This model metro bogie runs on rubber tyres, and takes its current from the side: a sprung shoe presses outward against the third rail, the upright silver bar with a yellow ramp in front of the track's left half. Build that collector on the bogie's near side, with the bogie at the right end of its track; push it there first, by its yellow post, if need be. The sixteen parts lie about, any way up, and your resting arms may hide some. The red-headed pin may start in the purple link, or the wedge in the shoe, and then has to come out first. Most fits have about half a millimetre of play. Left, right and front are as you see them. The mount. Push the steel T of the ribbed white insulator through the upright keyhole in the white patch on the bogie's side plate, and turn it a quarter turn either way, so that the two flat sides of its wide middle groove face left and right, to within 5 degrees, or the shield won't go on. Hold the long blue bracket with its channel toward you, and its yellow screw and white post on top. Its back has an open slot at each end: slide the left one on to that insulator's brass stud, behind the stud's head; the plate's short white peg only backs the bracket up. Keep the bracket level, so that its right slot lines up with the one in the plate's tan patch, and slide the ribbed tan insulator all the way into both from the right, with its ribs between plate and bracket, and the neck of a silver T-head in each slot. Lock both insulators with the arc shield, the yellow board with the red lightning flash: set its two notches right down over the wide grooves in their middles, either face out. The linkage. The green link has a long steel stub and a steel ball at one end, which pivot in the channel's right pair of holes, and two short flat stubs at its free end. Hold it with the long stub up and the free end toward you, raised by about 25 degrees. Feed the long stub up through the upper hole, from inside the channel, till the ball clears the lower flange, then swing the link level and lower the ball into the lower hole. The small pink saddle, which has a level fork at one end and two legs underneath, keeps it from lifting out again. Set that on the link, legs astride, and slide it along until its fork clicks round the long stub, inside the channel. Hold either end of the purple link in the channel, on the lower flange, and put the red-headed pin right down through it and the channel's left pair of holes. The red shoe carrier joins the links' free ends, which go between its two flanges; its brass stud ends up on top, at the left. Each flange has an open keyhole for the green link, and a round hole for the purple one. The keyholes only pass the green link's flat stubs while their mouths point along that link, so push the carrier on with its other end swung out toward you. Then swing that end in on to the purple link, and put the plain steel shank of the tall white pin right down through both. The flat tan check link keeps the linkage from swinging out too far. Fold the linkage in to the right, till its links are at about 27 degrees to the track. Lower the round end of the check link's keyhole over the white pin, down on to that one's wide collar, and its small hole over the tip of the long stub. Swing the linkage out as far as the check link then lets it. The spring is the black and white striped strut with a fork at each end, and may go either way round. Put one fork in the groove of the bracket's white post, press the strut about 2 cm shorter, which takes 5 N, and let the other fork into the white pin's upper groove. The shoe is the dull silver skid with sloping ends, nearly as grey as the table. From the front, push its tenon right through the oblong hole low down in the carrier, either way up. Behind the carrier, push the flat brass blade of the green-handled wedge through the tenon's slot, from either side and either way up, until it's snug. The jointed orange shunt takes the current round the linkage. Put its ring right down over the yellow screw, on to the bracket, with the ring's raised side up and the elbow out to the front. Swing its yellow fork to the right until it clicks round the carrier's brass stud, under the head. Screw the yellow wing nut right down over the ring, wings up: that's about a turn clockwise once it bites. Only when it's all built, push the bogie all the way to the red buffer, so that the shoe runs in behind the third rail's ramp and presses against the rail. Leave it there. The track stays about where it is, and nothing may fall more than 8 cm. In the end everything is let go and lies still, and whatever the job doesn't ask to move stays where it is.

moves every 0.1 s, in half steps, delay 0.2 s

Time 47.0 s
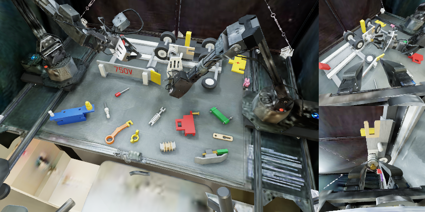C552 R510646434497500600498600500033 L475629414571557542551500414046

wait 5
R503500506
R504502507500502500490
R507500510
R509500511
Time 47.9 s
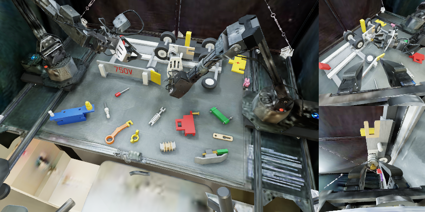C552 R510647434497500600498600500033 L475630414570557542551500414046

R509502514
R507502513
R507500515
R507500515
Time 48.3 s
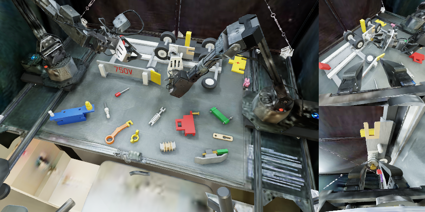C552 R511647435497499600498600501033 L475630414570557542551500414046

R507500513
R506500508
R504498504
R500498503
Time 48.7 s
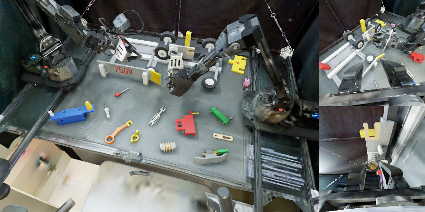C552 R511647436497499600499600501033 L475630414570557542551500414046

R503498503
R503498503
R504500504
R503498503
hold
R504498504
R503498503
hold
hold
hold
hold
hold
R504498504
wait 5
R504500504499504501490
R507498507
R510500507
R510500510
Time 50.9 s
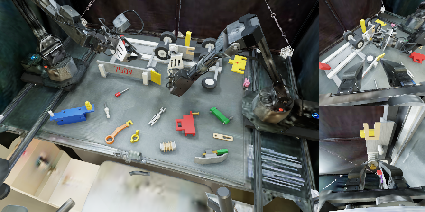C552 R511647436498500600499600500033 L475630414570557542551500414046

R510502512
R510500512
R509500511
R507498510
R507500507
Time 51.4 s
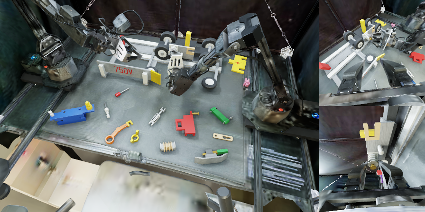C552 R511647437498500600498600500033 L475630414570557542551500414046

R507500507
R506500508
R506500508
R506500506
R507498507
R507500507
R506500506
R507498507
R506500508
R506500506
R506500506
R506500506
R509500508
R510498510
R512504511
R509502511
R507502510
R509500511
